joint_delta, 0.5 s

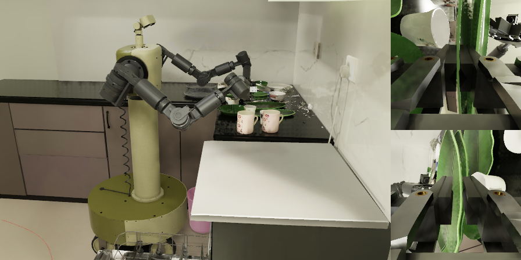R joints -34 71 63 -78 83 71 40, 581 -45 1000, 31 86 -41, 3 -44 -90, 11. L joints -146 -90 96 -57 -77 94 -20, 561 108 963, -3 -95 -32, -7 -31 95, 3. Camera 480 -1775 1431, -10 93 -34, 99 11 0

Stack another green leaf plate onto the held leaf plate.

R537488515592574596422528 L498500499496499500498497
